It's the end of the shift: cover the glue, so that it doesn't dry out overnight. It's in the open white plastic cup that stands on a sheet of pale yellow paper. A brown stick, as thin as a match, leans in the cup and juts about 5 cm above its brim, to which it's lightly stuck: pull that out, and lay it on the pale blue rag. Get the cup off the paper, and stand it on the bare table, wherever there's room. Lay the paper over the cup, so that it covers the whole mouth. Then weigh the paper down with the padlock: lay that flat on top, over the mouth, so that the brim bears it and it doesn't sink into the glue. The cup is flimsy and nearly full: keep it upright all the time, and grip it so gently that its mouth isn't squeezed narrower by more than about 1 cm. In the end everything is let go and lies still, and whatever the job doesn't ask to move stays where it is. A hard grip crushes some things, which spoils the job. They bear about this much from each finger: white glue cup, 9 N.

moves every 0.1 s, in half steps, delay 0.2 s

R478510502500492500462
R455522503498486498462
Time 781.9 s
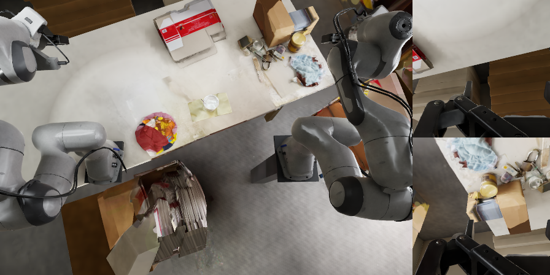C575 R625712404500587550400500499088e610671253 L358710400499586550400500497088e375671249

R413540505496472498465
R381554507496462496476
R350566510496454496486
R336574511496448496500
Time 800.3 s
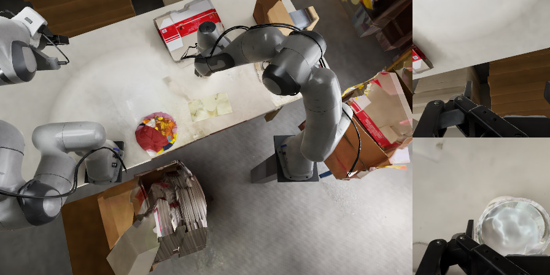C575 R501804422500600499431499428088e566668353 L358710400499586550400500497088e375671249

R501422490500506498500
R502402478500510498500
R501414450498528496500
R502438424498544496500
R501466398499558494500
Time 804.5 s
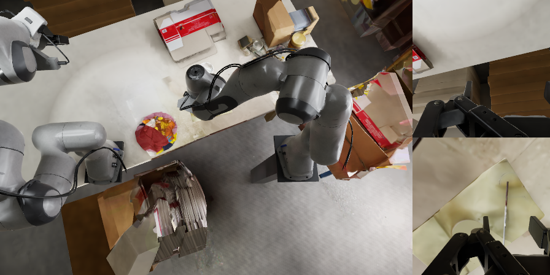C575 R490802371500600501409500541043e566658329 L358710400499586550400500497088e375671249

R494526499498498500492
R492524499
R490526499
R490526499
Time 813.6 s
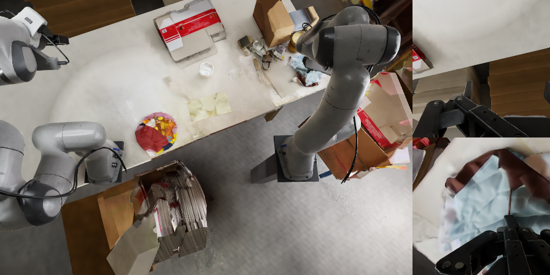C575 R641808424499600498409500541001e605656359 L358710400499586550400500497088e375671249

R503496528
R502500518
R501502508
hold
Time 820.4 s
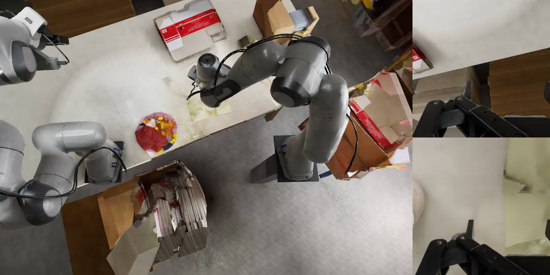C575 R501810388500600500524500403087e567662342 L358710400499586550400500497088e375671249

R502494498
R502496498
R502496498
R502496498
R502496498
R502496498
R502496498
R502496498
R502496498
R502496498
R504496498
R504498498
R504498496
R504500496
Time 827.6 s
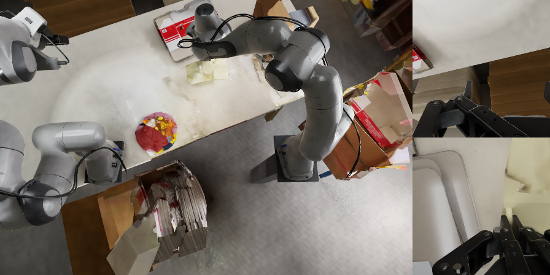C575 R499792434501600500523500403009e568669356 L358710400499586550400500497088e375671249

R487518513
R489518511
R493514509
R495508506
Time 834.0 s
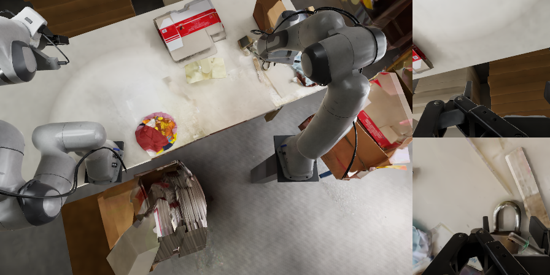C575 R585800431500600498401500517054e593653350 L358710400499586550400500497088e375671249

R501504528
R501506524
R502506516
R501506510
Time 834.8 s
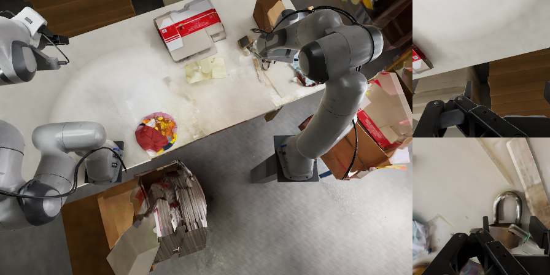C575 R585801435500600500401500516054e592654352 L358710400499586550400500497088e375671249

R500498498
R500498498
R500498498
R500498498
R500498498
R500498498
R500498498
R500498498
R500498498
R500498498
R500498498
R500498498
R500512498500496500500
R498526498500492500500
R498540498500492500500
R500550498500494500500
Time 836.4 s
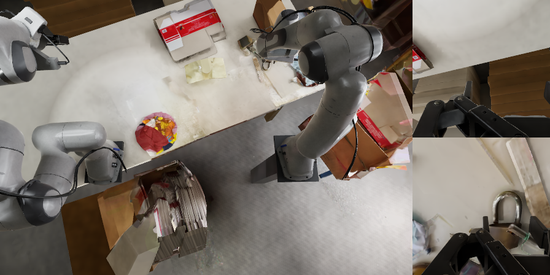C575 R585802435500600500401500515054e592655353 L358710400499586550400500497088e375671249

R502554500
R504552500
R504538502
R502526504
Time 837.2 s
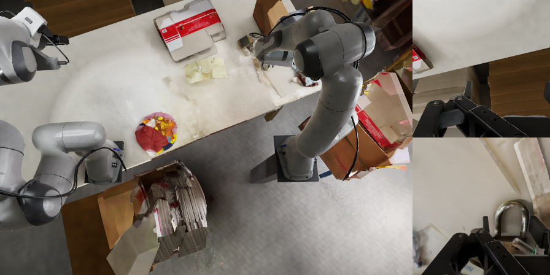C575 R585809434499600500401499513054e590658357 L358710400499586550400500497088e375671249

R501508506
R502506504
hold
hold
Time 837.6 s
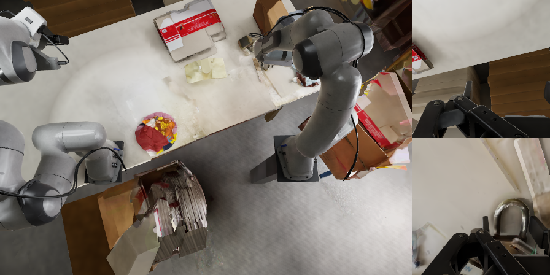C575 R585810435500600500401500512054e590658358 L358710400499586550400500497088e375671249

hold
hold
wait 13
R498498498500500500460
R498498498500500500460
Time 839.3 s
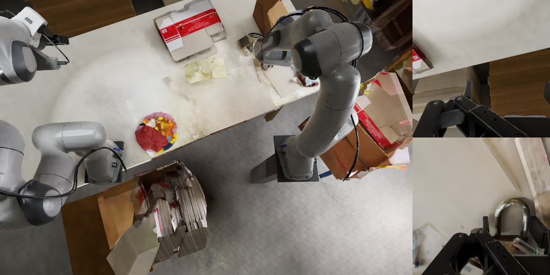C575 R585810435500600500401500512054e589659359 L358710400499586550400500497088e375671249

R500498498500500500460
R500498498500500500460
R500498498500500500460
R500498498500500500460
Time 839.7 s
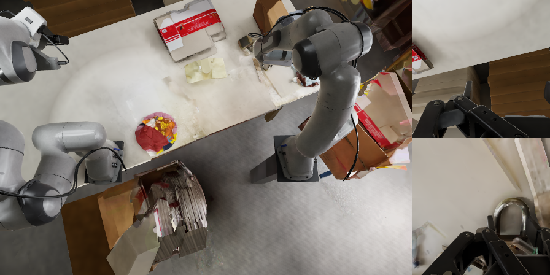C575 R585810435500600500401500512043e590659359 L358710400499586550400500497088e375671249

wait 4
R506498481
R512496465
R517494450
R522492440
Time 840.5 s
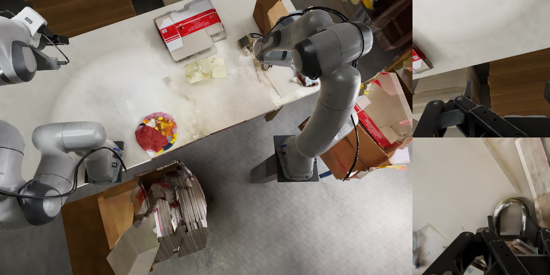C575 R586810433500600500401500513043e590658357 L358710400499586550400500497088e375671249

R519456452
R514420465
R506378485
R495350489
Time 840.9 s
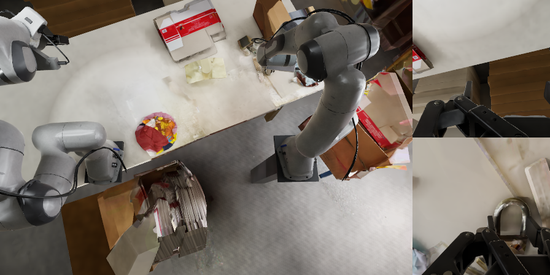C575 R588809427500600499401500512043e593655353 L358710400499586550400500497088e375671249

R453364485
R418390481
R382434477
R363470479
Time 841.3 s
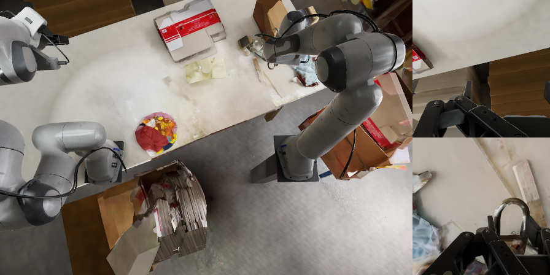C575 R586791426499600501401499511043e601648341 L358710400499586550400500497088e375671249

R357492483497502494490
R356500493497502494490
R357504503497504492490
R356506509497504492490
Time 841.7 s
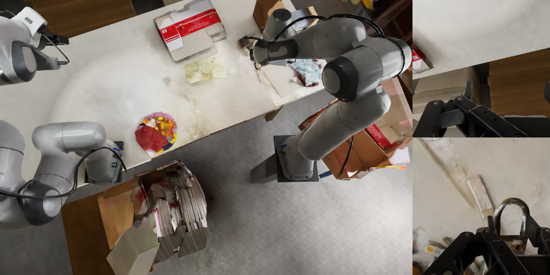C575 R565785421497600501401497511043e602646336 L358710400499586550400500497088e375671249

R352510510497506494490
R348512510497506494490
R346512510497506494490
R344514508497506494490
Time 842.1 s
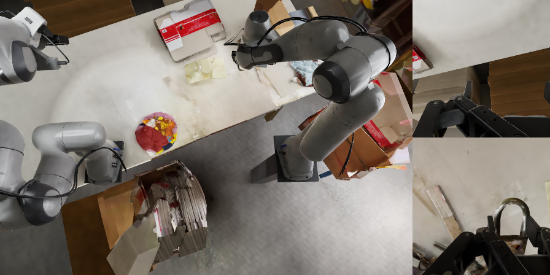C575 R544784419497600501401497510043e595647337 L358710400499586550400500497088e375671249

R342514507497506494490
R342516507497504494490
R352520508497504494490
R360526507497506494490
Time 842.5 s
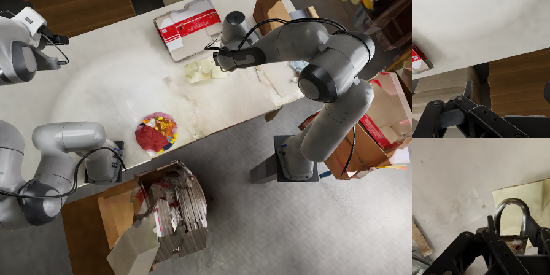C575 R522783417497600501401497510043e585651340 L358710400499586550400500497088e375671249

R398542511497506494490
R430556513497506494490
R462562514497506494490
R480562514496504496490
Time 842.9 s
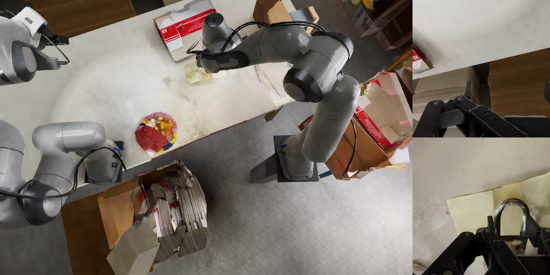C575 R504785416498600501401497510043e576656342 L358710400499586550400500497088e375671249

R485552512498504496490
R484542514
R484534514
R483528512
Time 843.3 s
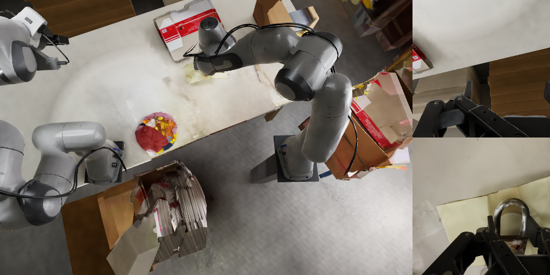C575 R503791416500600500401500511043e572660345 L358710400499586550400500497088e375671249

R483524512
R483520512
R485518512
R485518512
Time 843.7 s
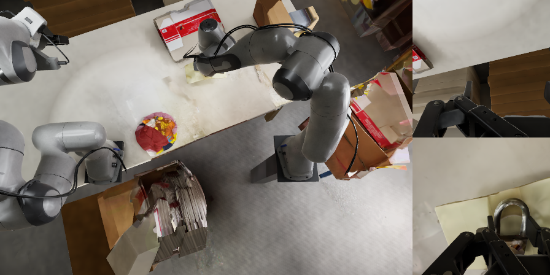C575 R503793416500600500401500511043e571661346 L358710400499586550400500497088e375671249

R485518510
R487516511
R489512507
R493508505
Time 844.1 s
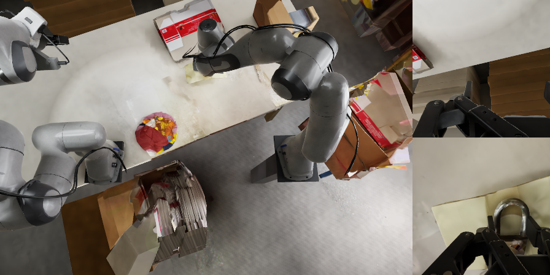C575 R501795417500600500401500511043e569662346 L358710400499586550400500497088e375671249

hold
hold
R504500496
R504500496
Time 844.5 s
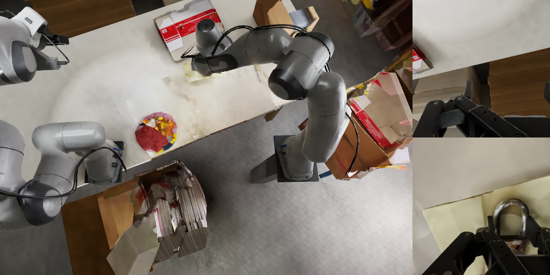C575 R500795418500600500401500512043e568663347 L358710400499586550400500497088e375671249

R504500496
R504500496
R504500496
R504500496
R504500496
R504500496
R504500496
R504500496
R504500496
R504500496
R504500496
R504500496
R504500496
R504500496500500500521
R504498496500500500521
R504498496500500500521
R500494498500500500515
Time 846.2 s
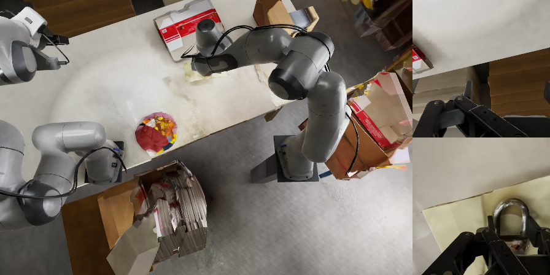C575 R500796418500600500401500512046e568663347 L358710400499586550400500497088e375671249

R496470502500500502505
R496450504
R496420502
R498398500
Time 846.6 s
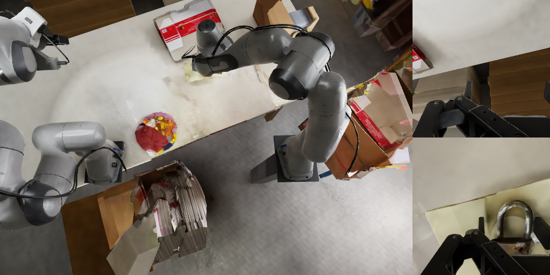C575 R501795417500600500401500512064e569662347 L358710400499586550400500497088e375671249

R500388500
R502388502
R503402506
R503416508
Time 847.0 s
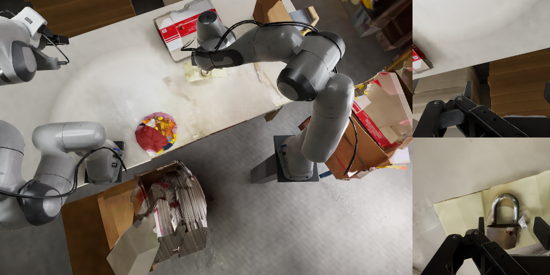C575 R500783417498600499401498513064e574658344 L358710400499586550400500497088e375671249

R503438510503500494500
R503454512503500494500
R501472514503500494500
R501484514503500494500
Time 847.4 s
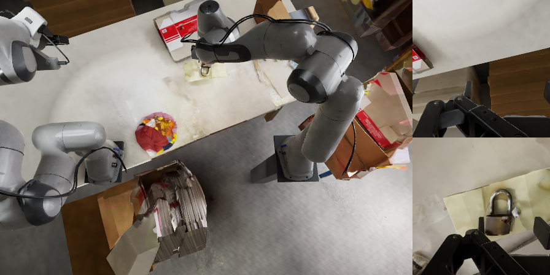C575 R501771416498600499401498512064e579654341 L358710400499586550400500497088e375671249

R501490514503500494500
R498492516503500494500
R498492516503500494500
R498492516503500494500
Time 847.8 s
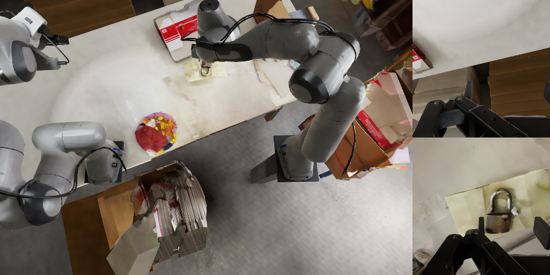C575 R501769416498600499401498512064e580653340 L358710400499586550400500497088e375671249

R497494514
R497498512
R495504508
R496506504
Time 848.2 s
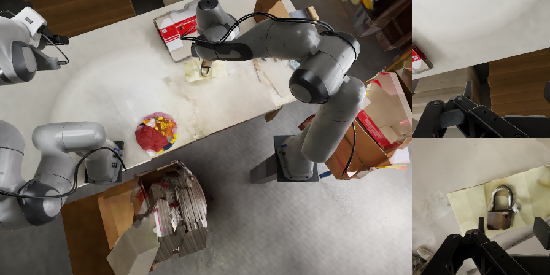C575 R501767417499600499401500512064e580653340 L358710400499586550400500497088e375671249

R496508502
R498504500
hold
hold
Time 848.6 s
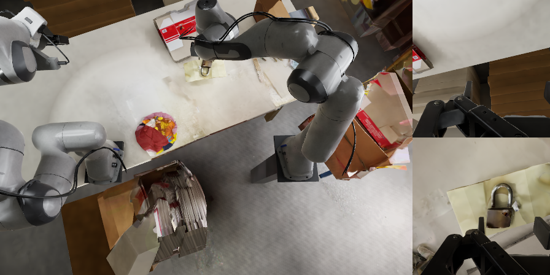C575 R501768418500600500401500512064e579654341 L358710400499586550400500497088e375671249

hold
hold
hold
hold
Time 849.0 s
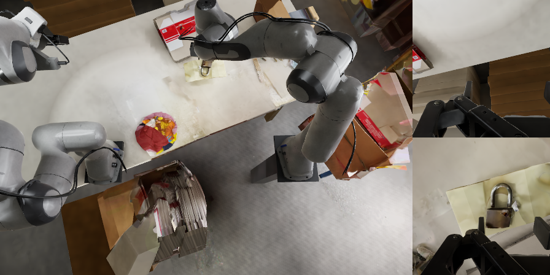C575 R501768418501600500401501512064e578654341 L358710400499586550400500497088e375671249

hold
hold
hold
hold
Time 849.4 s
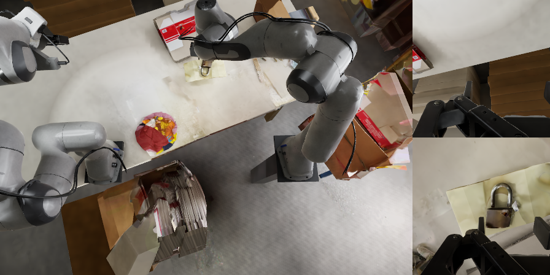C575 R501768418501600500401501512064e578654341 L358710400499586550400500497088e375671249

hold
hold
hold
hold
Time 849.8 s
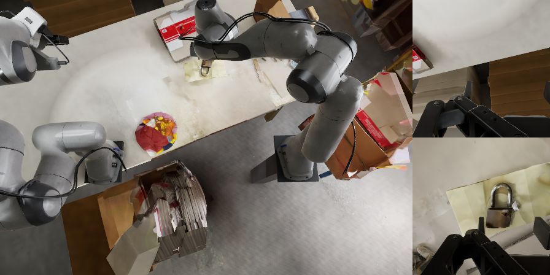C575 R501768418501600500401501512064e578654341 L358710400499586550400500497088e375671249

hold
hold
hold
hold
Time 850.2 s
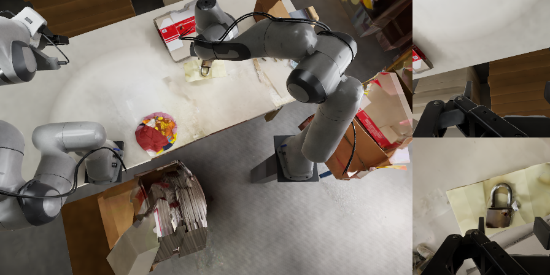C575 R501768418501600500401501512064e578654341 L358710400499586550400500497088e375671249

done
